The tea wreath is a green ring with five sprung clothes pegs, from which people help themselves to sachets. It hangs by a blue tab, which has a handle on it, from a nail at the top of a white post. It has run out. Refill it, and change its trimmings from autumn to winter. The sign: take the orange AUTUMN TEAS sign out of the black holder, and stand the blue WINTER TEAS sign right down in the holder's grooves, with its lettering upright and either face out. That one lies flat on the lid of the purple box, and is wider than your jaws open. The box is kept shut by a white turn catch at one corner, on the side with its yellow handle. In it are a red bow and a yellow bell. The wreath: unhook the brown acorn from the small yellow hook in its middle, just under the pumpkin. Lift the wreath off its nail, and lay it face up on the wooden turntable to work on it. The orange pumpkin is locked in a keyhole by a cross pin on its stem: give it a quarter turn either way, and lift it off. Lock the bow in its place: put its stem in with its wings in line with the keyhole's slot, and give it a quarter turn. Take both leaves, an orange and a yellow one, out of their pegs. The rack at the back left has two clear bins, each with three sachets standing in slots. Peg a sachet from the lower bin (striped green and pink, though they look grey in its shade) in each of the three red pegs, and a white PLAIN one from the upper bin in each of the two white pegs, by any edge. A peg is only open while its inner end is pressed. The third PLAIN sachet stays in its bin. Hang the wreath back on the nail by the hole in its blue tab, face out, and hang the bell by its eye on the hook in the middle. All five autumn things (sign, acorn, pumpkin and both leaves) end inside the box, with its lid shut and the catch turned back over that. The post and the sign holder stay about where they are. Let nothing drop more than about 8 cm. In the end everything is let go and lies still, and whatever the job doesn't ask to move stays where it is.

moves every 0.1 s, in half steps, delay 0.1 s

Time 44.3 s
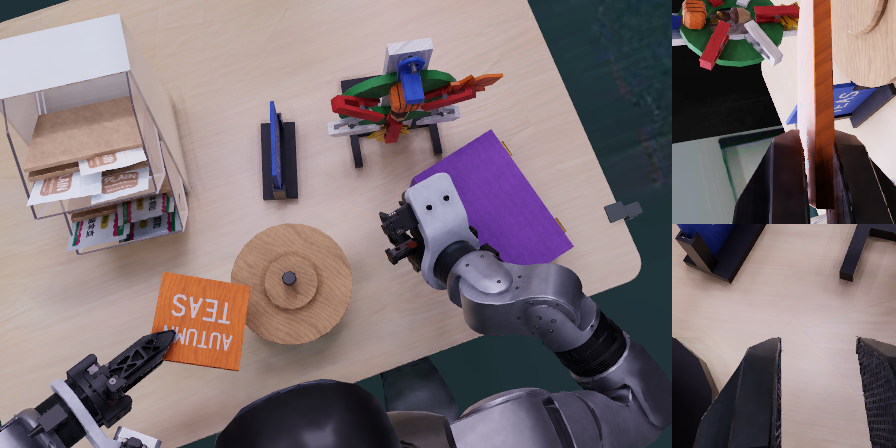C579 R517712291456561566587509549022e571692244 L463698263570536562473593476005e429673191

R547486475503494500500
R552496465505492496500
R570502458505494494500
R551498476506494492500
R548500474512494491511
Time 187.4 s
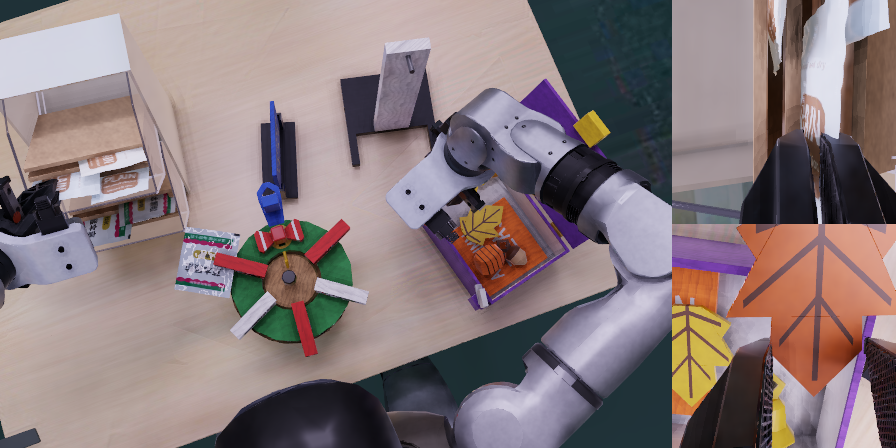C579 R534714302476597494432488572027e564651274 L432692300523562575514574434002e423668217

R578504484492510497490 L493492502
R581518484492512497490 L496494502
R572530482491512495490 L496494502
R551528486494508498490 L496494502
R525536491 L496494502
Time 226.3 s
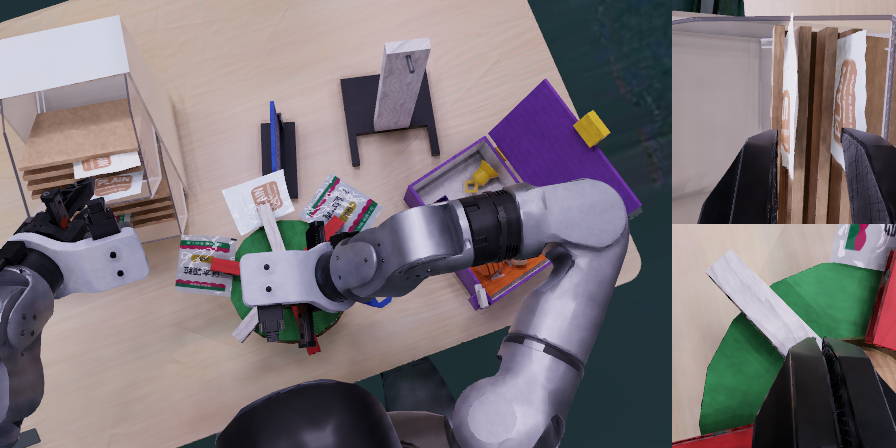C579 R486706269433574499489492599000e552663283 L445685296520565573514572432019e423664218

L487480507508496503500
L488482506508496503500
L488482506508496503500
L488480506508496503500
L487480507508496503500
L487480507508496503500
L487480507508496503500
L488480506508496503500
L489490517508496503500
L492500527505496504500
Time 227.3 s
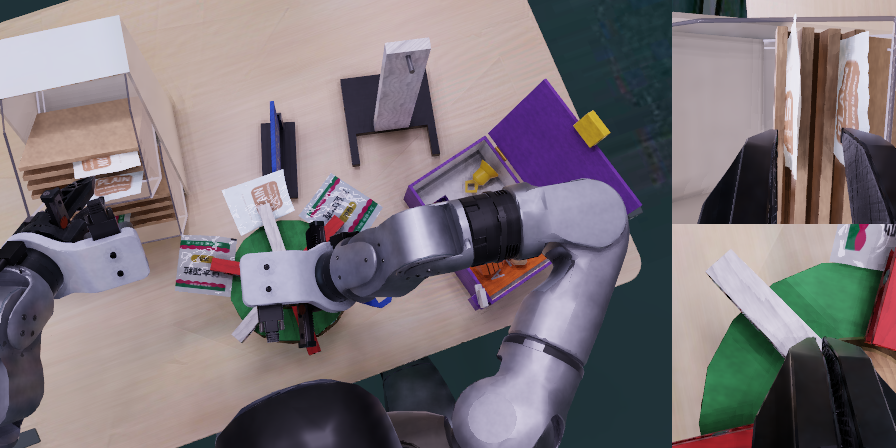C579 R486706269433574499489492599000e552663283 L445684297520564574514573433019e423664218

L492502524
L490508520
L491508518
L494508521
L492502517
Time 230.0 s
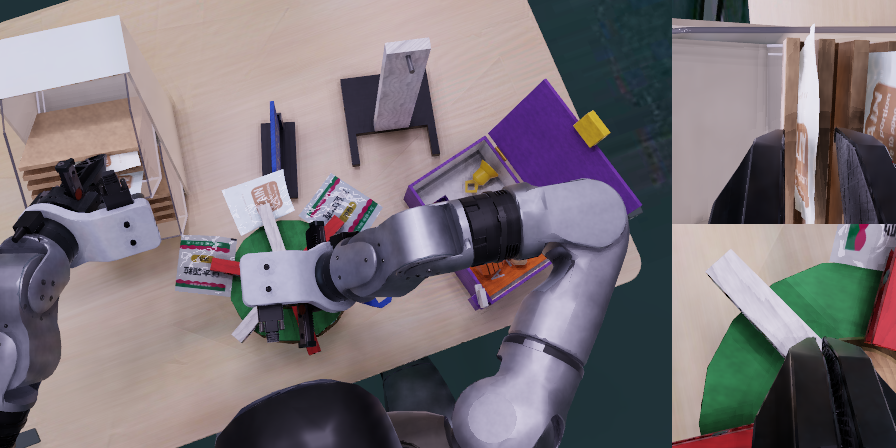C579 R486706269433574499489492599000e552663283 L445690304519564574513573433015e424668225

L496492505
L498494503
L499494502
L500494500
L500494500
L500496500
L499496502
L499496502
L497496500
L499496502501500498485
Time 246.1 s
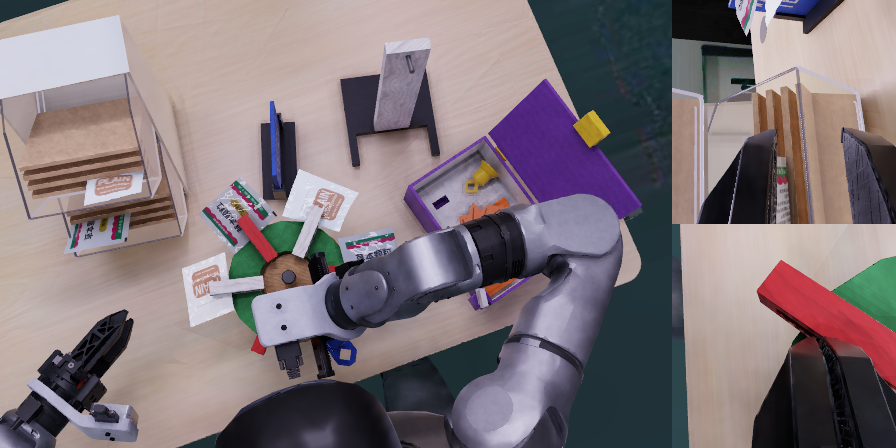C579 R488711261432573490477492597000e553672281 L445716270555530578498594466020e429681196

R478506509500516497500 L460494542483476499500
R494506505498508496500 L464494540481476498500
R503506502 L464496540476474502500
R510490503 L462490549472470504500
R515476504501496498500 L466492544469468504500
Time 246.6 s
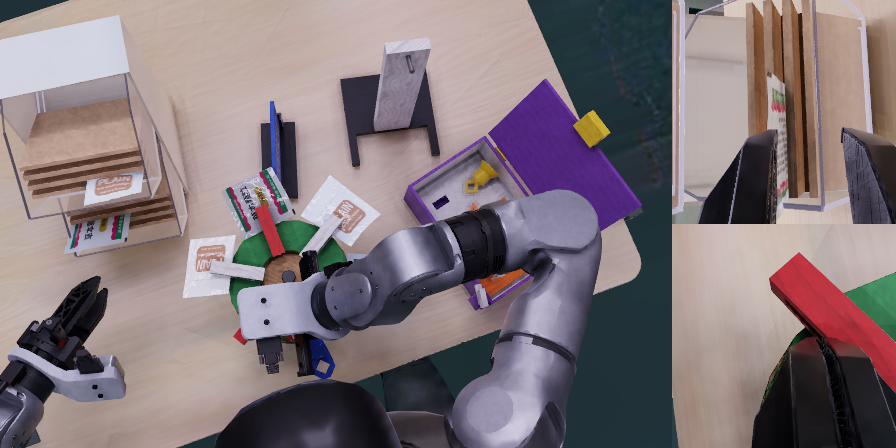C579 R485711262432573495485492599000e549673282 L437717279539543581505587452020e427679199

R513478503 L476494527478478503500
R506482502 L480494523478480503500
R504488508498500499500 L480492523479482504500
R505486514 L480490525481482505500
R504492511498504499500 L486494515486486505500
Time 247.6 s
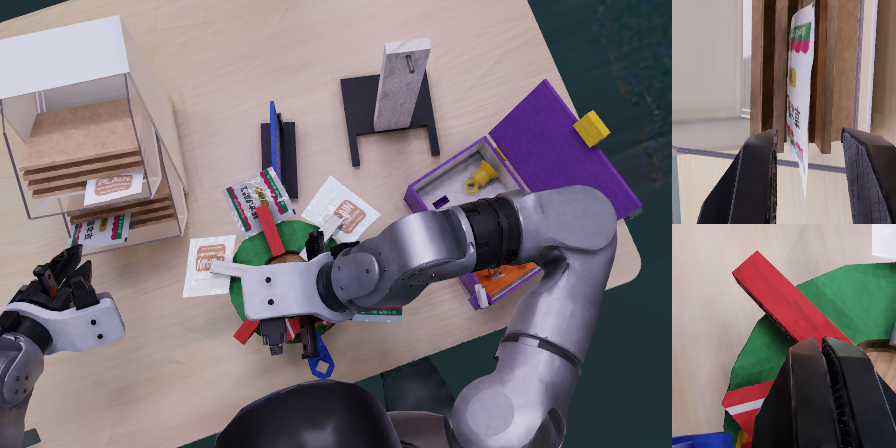C579 R486706267432574497486492599000e551668283 L432717286522562575515574434020e425677204

R499498517500506500500 L493490502
R500498513 L493490502
R501498508 L493490502
R499500504 L493490502
L493490502
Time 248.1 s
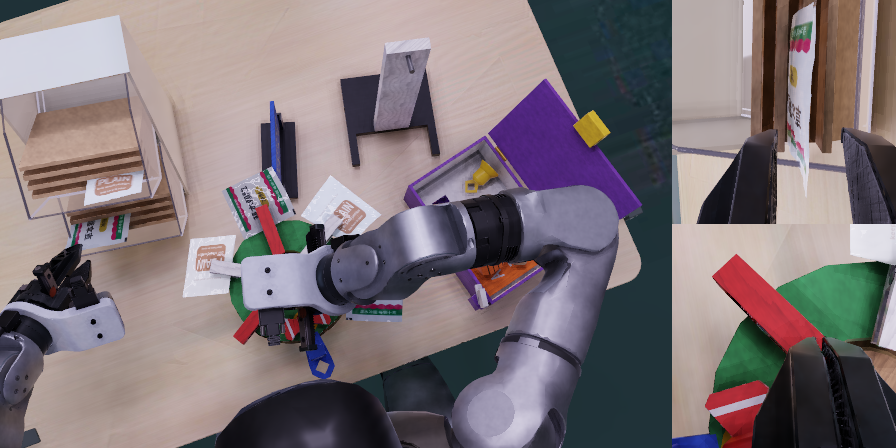C579 R486705268432574498489493599000e551668282 L432717286522562575515574434020e425677204

L493490502
L495492504
L496494502
L496496502
L496496502
L496496502
L496496502
L496496502
L496496502
L496496502
L497496500
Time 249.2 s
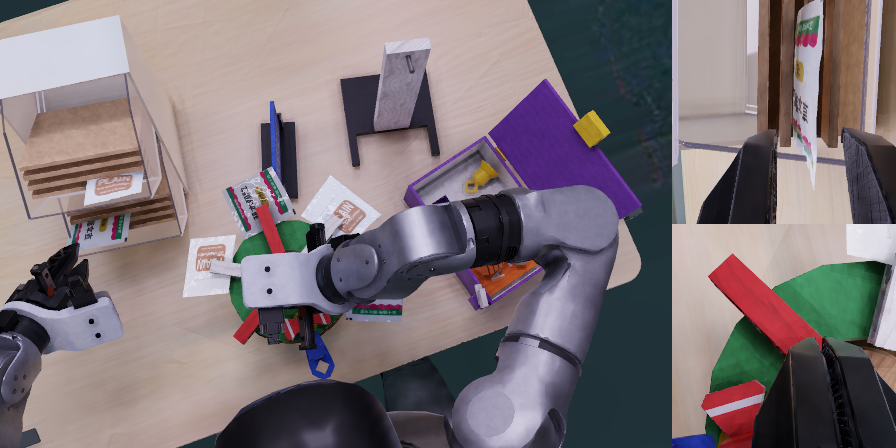C579 R486706269432574498489493599000e551668282 L431716286522562575514574435020e425676204

hold
hold
hold
hold
L505510506500500500495
L511520511500500500495
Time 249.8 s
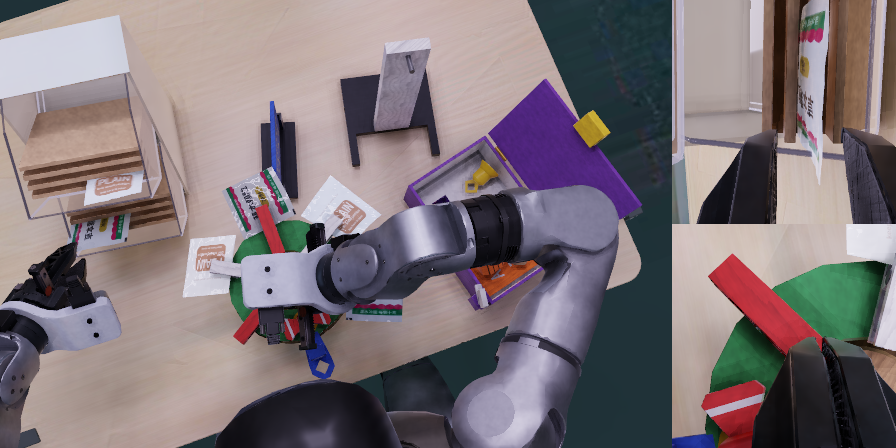C579 R486706269432574498489493599000e551668282 L431716287521562576514575435019e425676204

L514528518500500500495
L508532519
L505522514
L503520512
L506516512
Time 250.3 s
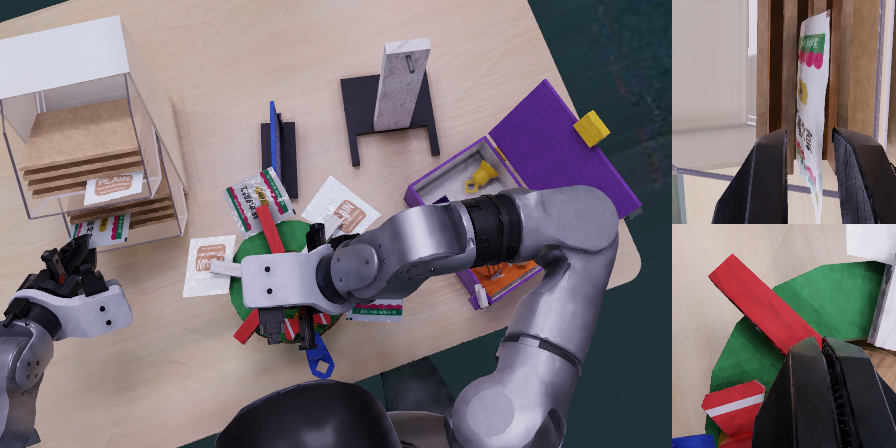C579 R486706269432574498489493599000e551668282 L433719290521561576514575436013e426680207

L506516515
L504514508
L503512510
L506510512
L508512516
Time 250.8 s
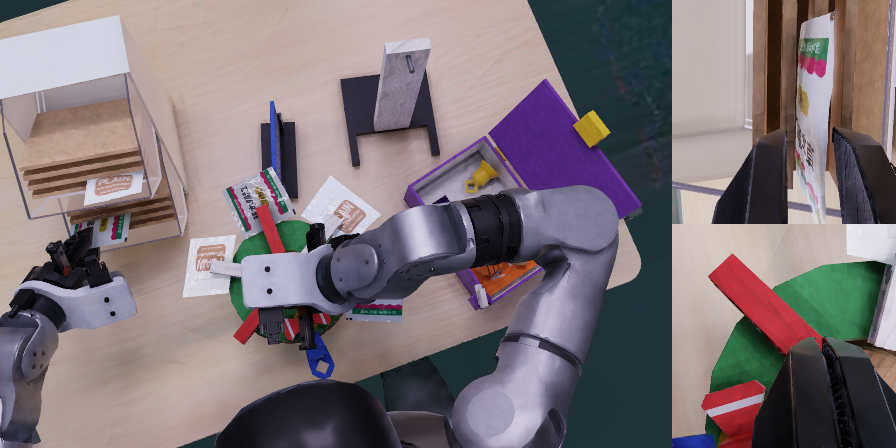C579 R486706269432574498489493599000e551668282 L433721293521562576514575435013e426682210

L507512510
L504510505
L504506501
L506504502498502499487
L506502502498502499487
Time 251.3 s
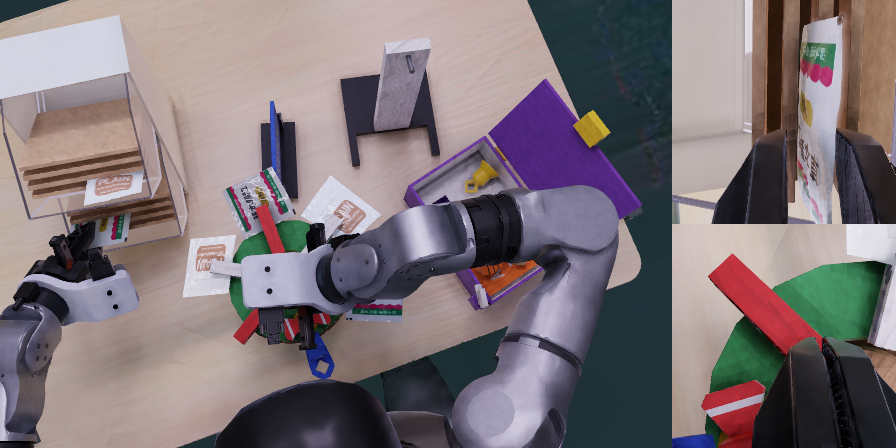C579 R486706269432574498489493599000e551668282 L433722294521562576514575435009e427684211

L506502502
L506502502
L506502502
L506502502
L506502502
L506502502
L506502502
L504502501
L504502501
L504502501
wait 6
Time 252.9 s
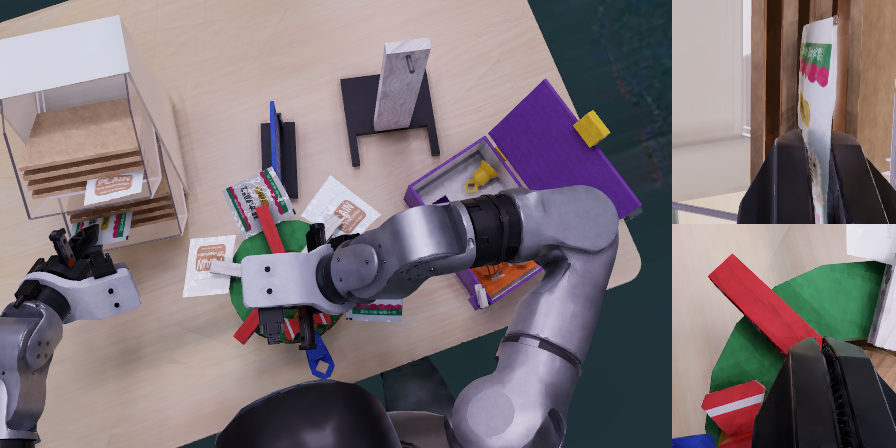C579 R486706269432574498489493599000e551668282 L434722294521562575514574435003e427683211

hold
L504488485
L508474470
L509462459
L507454462
L502444458
L495436451
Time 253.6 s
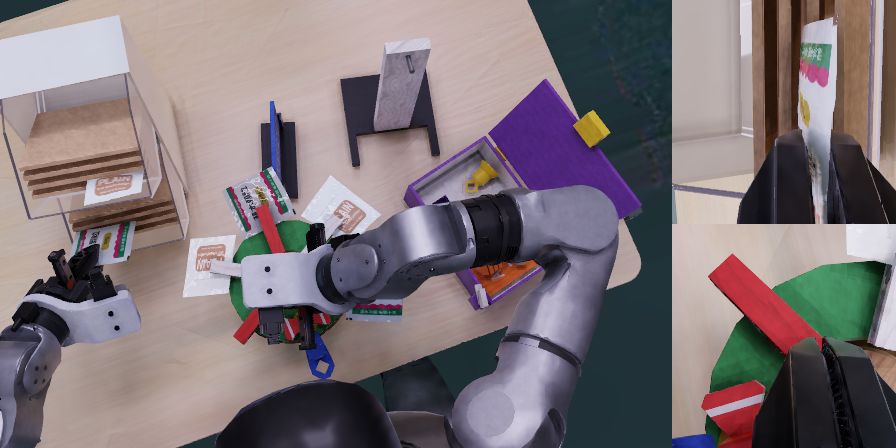C579 R486706269432574498489493599000e551668282 L435718287522564574514573433003e426678205

L493438467507500500498
L502448474522506501498
L506464469534510501498
L509482459544514506498
L511484463551516509498
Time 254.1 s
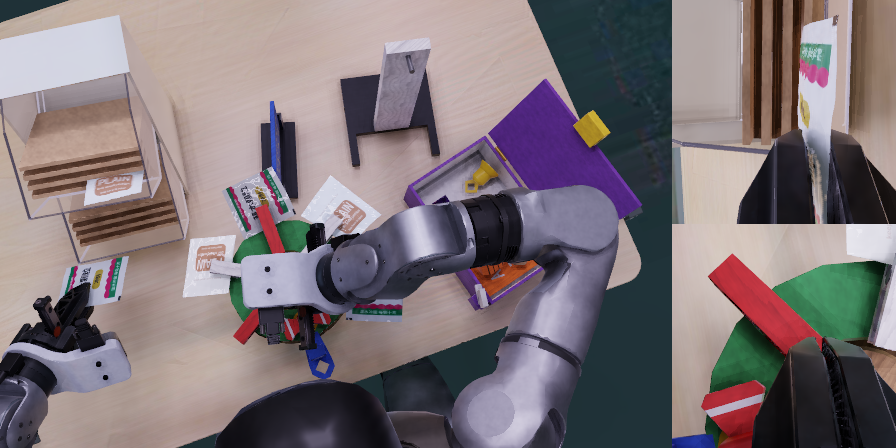C579 R486706269432574498489493599000e551668282 L436713276524558578514578438003e428670194

L512496461548518509498
L515508454543520510498
R500506497 L522512451539524508498
R499512494 L526516450534526506498
R500518493 L532516452529528502498
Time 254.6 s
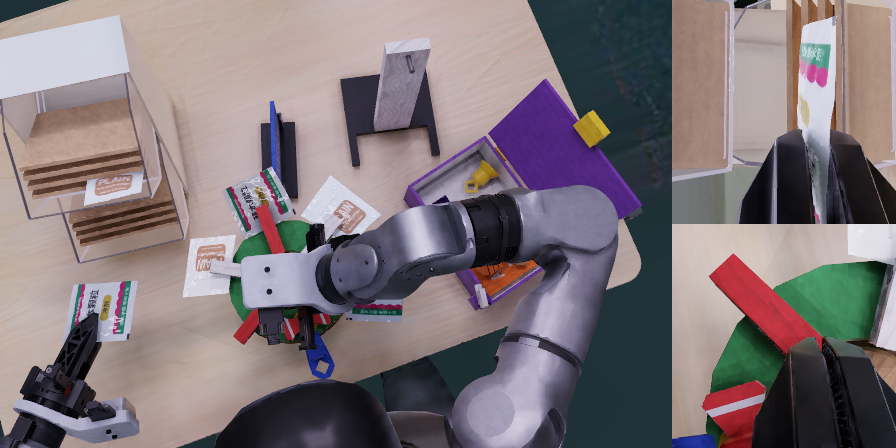C579 R486706269432574498489493599000e551668282 L439711269533528590504595469003e434679186

R500520490 L538516454523532500498e514532501
R500514493 L544516456518536499498
R499508494 L547512458514538498498
R502512497 L551508461511540499498
R504520495 L555506462508542496498
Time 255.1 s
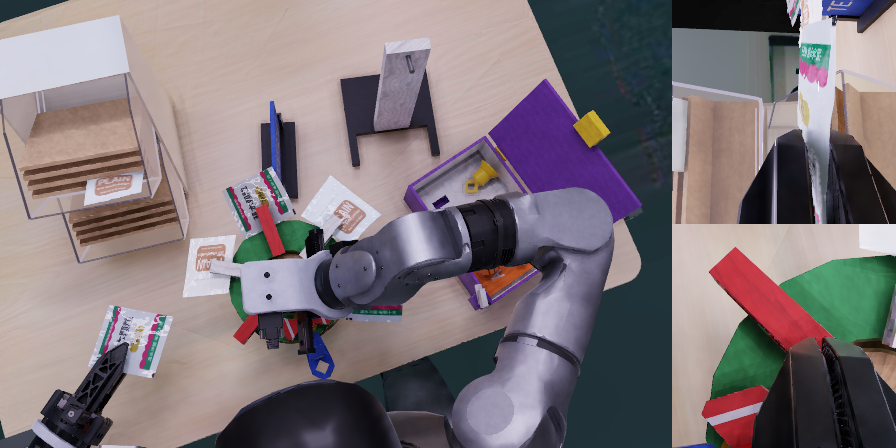C579 R485708268432574499489492599000e551670282 L448711262555511583498599488003e436685187

R505526494 L558506464505546496498
R506530492 L558506464504546495498
R506524492 L554506466502544497498
R506516492 L548506467501538498498
R509514489496498495500 L540506471501530498498
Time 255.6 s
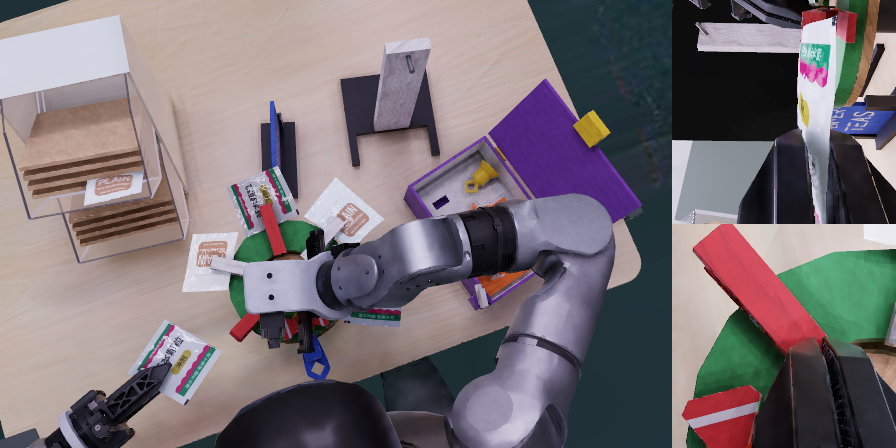C579 R485711269430572501491490599000e552673281 L461711256578503562498600497003e434687192

R510512487496498495500 L526506480498520499498
R510514487495498494500 L518510486498512499498
R510514487495498494500 L515514491498508499498
R510514490495498494500 L513516493498506499498
R510512490496498495500 L512514494498506499498
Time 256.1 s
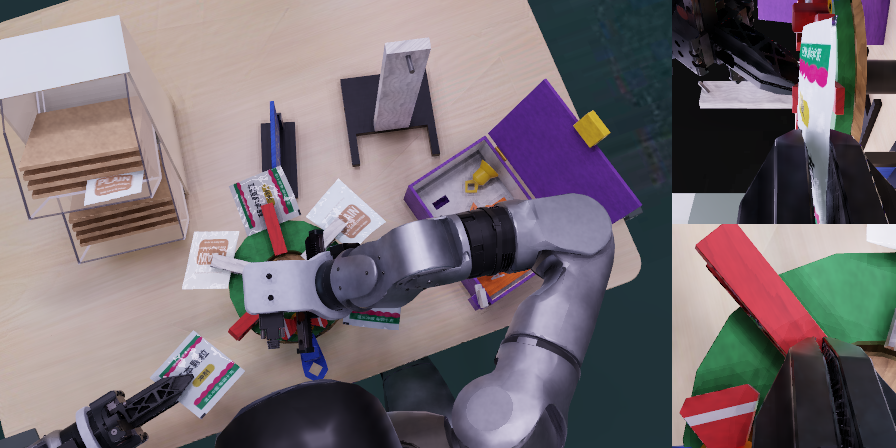C579 R485711269430572501491490599000e552673281 L466712253585503552497600499003e433688194

R511512489496498495500 L510514493497506498498
R511514489496498495500 L510514493
R510512490496498495500 L510514493497504498498
R510514490495498494500 L509510495e495492504
R510514487495498494500 L506508495e493490502
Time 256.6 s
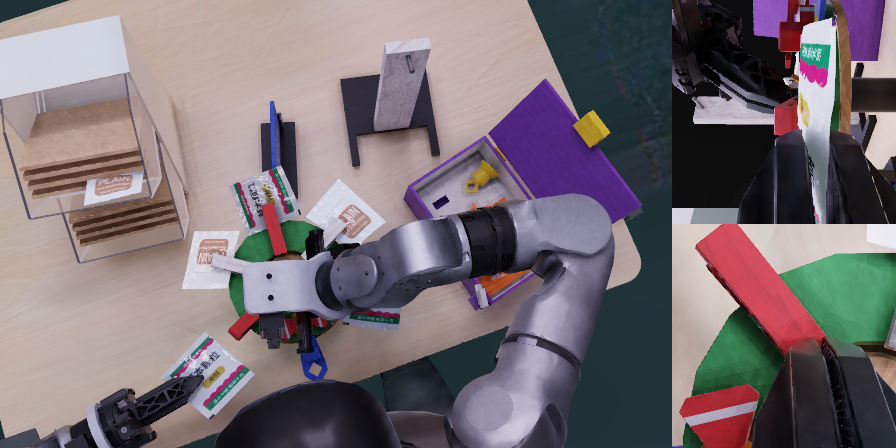C579 R485711269430571501491490599000e552673281 L468714253587503549497600500003e434689196

R511514489495498494500 L504504495
R511514489495498494500 L501502496
R511512489495498494500 L498500496
R511512489495498494500
R511514489495498494500
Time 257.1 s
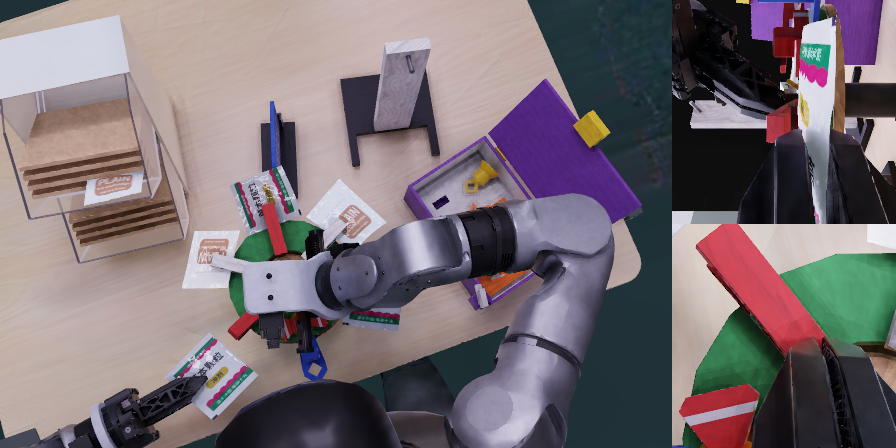C579 R484711269430571501491490599000e552673281 L469715253587502548497600500003e433688196

R511514489495498494500 L501500496
R511512489495498494500 L501500496
R511514489495498494500
R511514489495498494500
R511514489495498494500
R511514489495498494500
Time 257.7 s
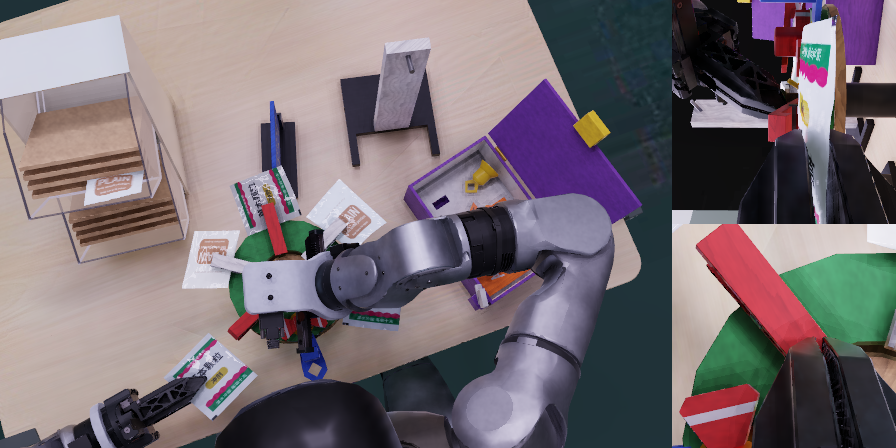C579 R484711269430571501491490599000e552673281 L469715253587502548498600499003e433688196

R511512489495498494500
R511512489495498494500
R511514489495498494500
R511514489495498494500 L498500506
R511514489495498494500 L496498512
R511512489495498494500 L496500512
R511512489495498494500 L500500513
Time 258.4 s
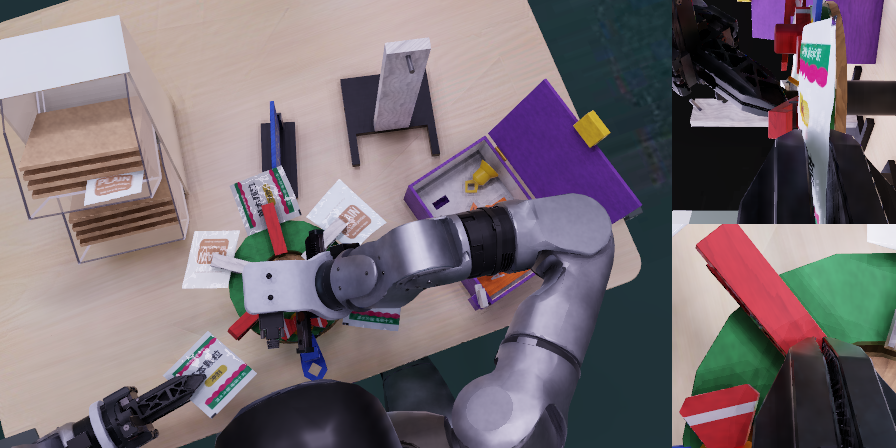C579 R484711269430571501491490599000e552673281 L469715254588502548498600499003e432688197

R511514489495498494500 L505500514
R511514489495498494500 L505498514
R511514489496498495500 L507500513
R511514489496498495500 L509500515
R511512489496498495500 L512498514
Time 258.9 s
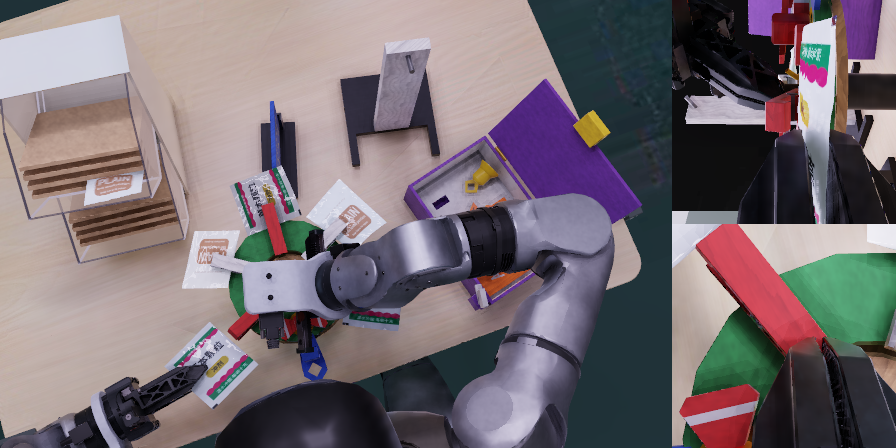C579 R484711269430571502492490599000e552673281 L469715256588503548497600498003e432689199

R511514489495498494500 L507498510
R511514489495498494500 L510498510
R511514489495498494500 L510498513
R511514489495498494500 L513498515
R511512489495498494500 L509498512
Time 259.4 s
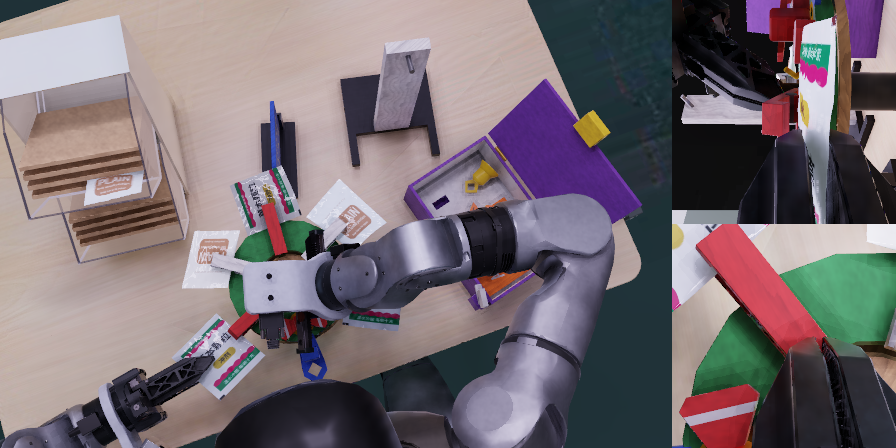C579 R484711269430571502492489599000e552673281 L471715258587503548497600498003e433691200

R511514489495498494500 L510498510
R511514489495498494500 L509498512
R511514489495498494500 L513496515
R511514489495498494500 L509496512
R511514489495498494500 L505498506
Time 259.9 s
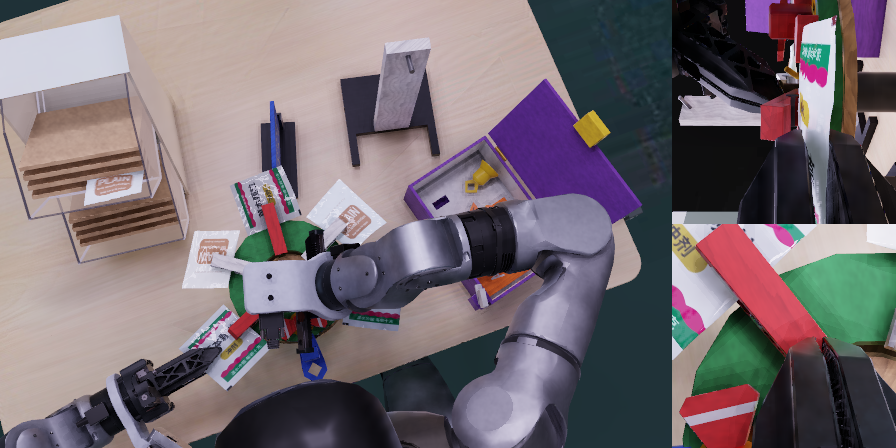C579 R484711269430571502492489599000e552673281 L473715261587503548497600498003e433692201

R511514489495498494500 L503498502
R511512489495498494500 L503498502
R511512489495498494500 L503498502
R511514489495498494500 L503496502
R511514489495498494500 L503496502
R511514489495498494500 L503496502
R511514489495498494500 L503496502
R511512489495498494500 L502496501
R511514489495498494500 L503496502
R511514489495498494500
R511512489495496494500
R511514489495498494500
R511514489495498494500
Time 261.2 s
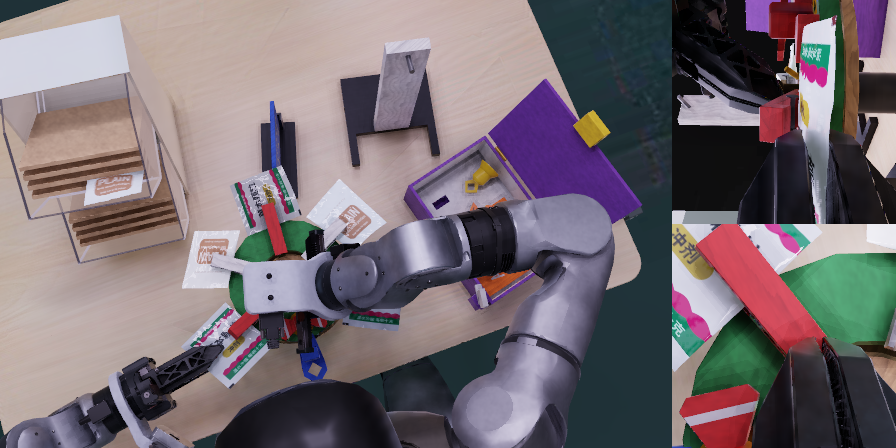C579 R484711269430571502492490599000e552673281 L473715261587503549498600498003e434693202

R510512490496498495500
R511512489496498495500
R511512489496498495500
R511514489495498494500
R511514489495498494500
R511514489495498494500
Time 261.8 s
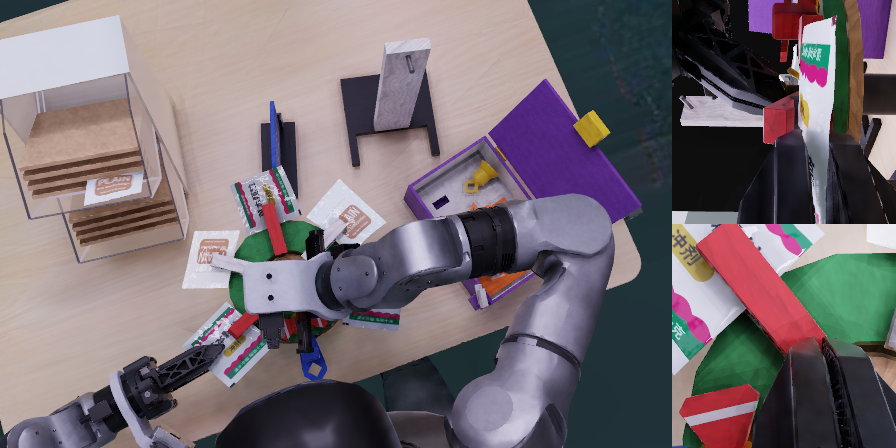C579 R484711269430571502492489599000e552673281 L473715261587503548498600498003e434693202

R511514489495498494500 L500502500
R511514489495498494500 L500504500
R508488493495498494500 L499504502
R506464499495498494500 L499506502
R513460493495486494500 L500506500
R519466489497478498500
R527480481498466499500 L500502500500500500518
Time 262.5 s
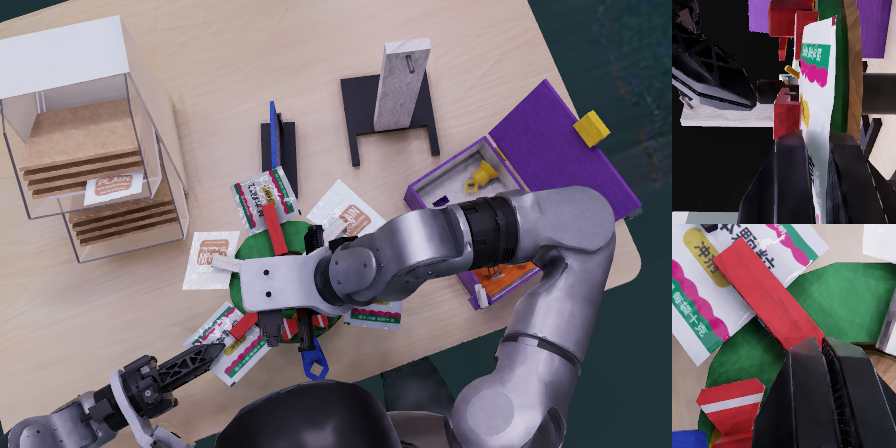C579 R486706268432574496486492599000e552669282 L474715261588502548498600499003e434693202

R530486478502460501500 L500502500500500500518
R532490474502454501500 L481502475500500500513
R534492473502454501500 L463502453
R536492472502454501500 L446496443496496502500
R538496471500456500500 L438482450497492500500
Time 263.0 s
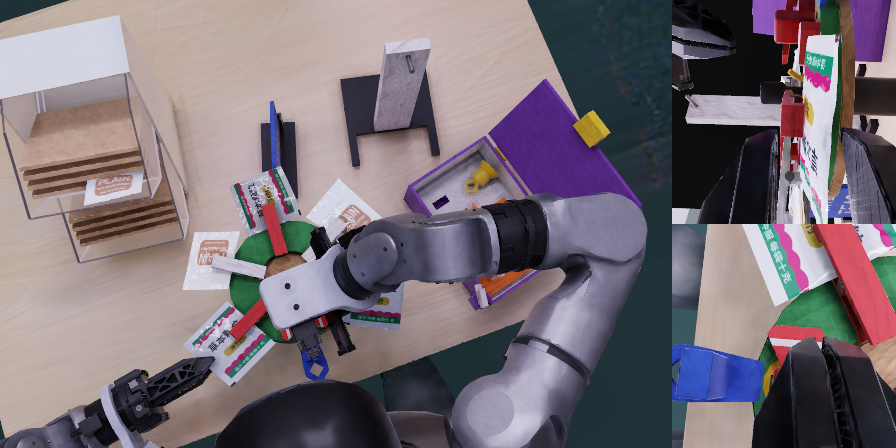C579 R493703264436573476458493590000e557665280 L470715256587501549500600498019e433690199

R546504473500466500500 L434466467494482495500
R555512474500478500500 L431454482490474493500
R551514479500486500500 L441452495490474493500
R527522481499490502500 L440448496489472491500
R508534486499494502500 L437446497487470490500
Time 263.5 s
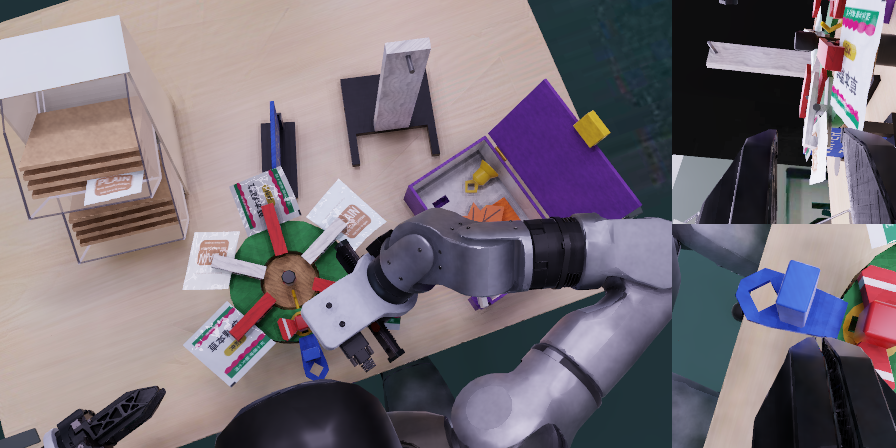C579 R502704261442573465442493581000e565663274 L457708250580501560505599491019e431680192

R503538490 L440452496489474491500e490438490
R504526495 L460468502495484496500e490458500
R504512498 L481486505500492500500
R481506488498504499500 L492498501
R460504479498508499500 L493504500
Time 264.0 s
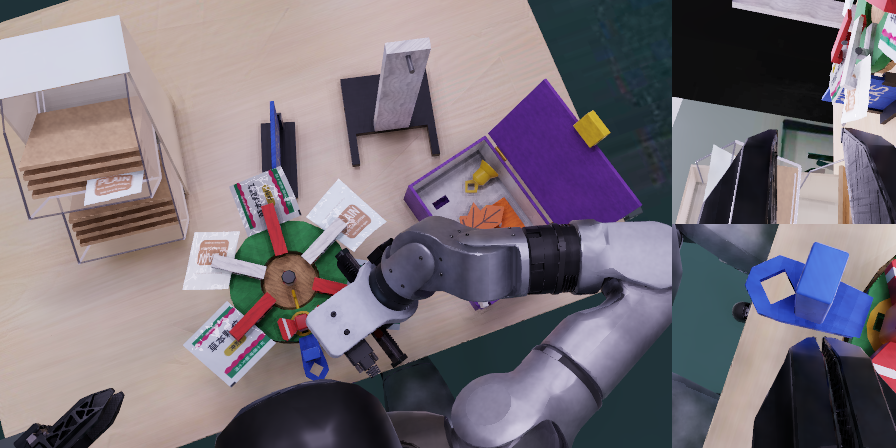C579 R502709260441573464441492580000e564666275 L449700250572501570512598487019e429672190

R447504474497510498500 L494504498
R449506481496512495500 L496504499
R448508492496512495500 L496506499
R446508501496512495500e430532522 L496504499
R447508510496512495500e435528516 L496504499
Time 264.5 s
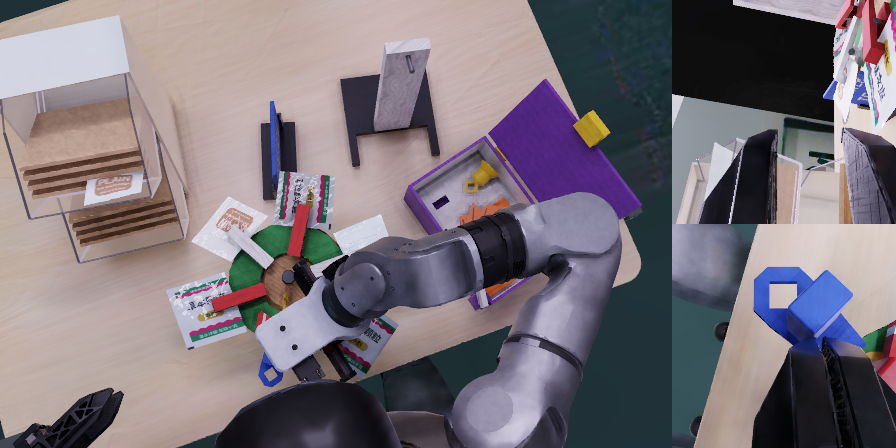C579 R489709257438572469446490583000e552671282 L449700250571501570512598487019e429672190

R447504517498510496500 L495504496
R449502524498508496500 L497504498
R447502530 L496504499
R467502520 L496504499
R484500508 L496504499
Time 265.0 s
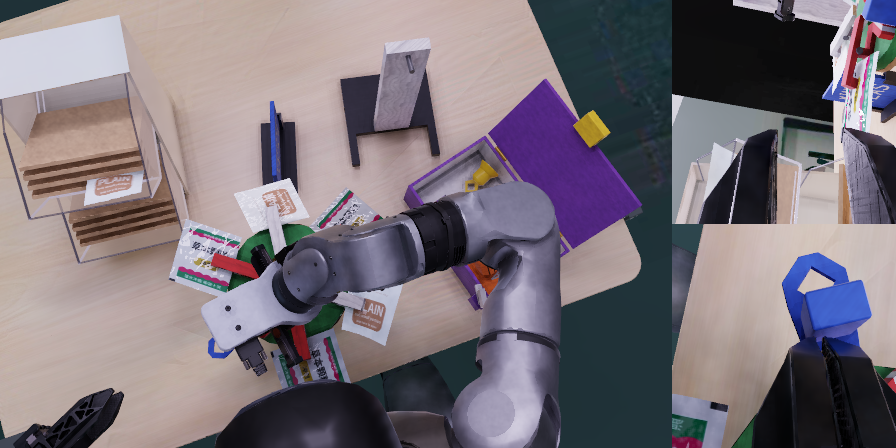C579 R478710262439574473451492587000e540674284 L449700250571501570512598487019e429672190

R500480493 L494504498e496490505
R504466488 L494504498e496488505
R505458486 L497504498
R506464492502494497514 L497504498
R508474503507490488510 L497504498
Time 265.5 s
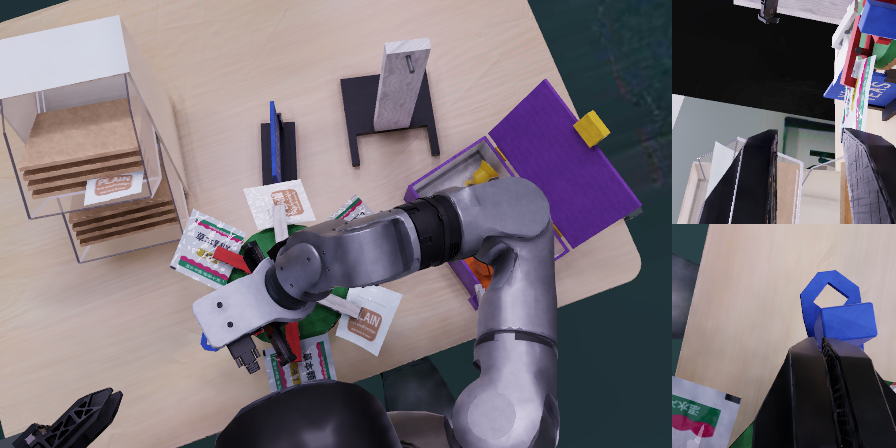C579 R477705261439574472451492587002e538672285 L449700250571501570512599487019e429671191

R506484505506492489507 L497506498
R503496510507492485515 L496504499
R503502512508490483515 L496504499
R499502517512490481509 L496504499
R502504517511490483516 L495506496
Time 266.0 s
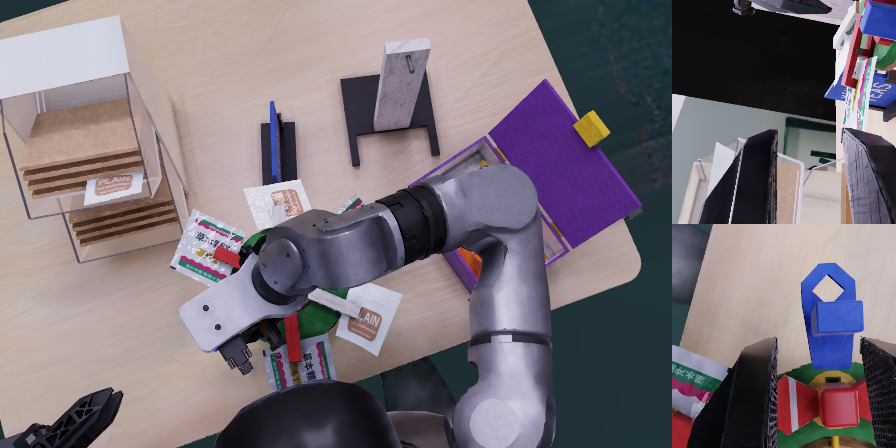C579 R478702263449581472443492582025e533664286 L449700250571500570512599487019e429671191

R501504516509490485515 L495506496
R501502518511490486509 L497504498
R499502514509492489500 L497506498
R498500509505496494500 L497504498
R499500504 L497504498
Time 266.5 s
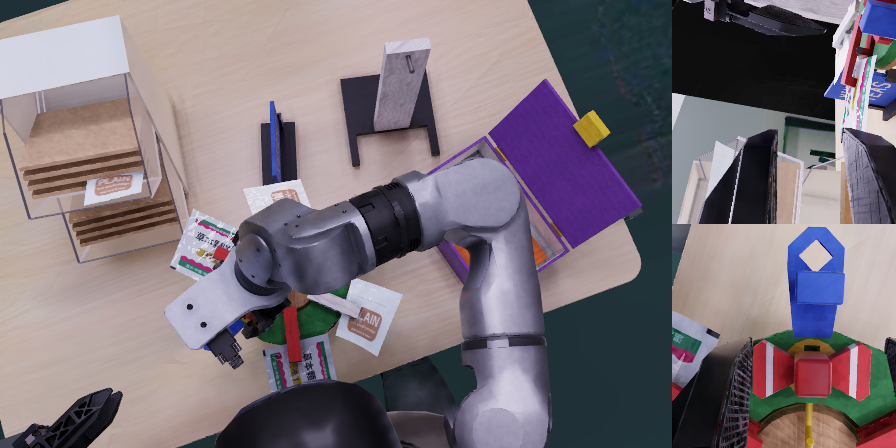C579 R478702266460588474436493577040e529659286 L449700250571501570512598487019e429670191

L497504498
L497504498
R498498503 L497504498
R498498503 L497504500
L497504500
L498504499
